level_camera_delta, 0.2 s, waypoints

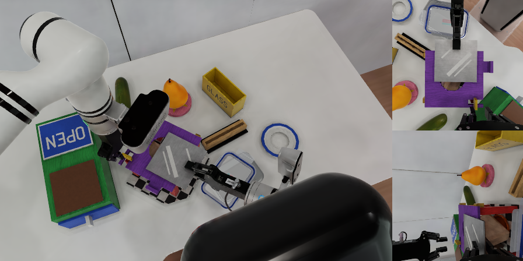R -6 646 199, -85 27 46, 24 96 -14, 22. L -153 590 226, -1 100 0, -46 -1 -89, 25. Camera 767, 0 91 41, 100 0 0

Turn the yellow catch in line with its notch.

R497499501500500499478 L500500500500500500499
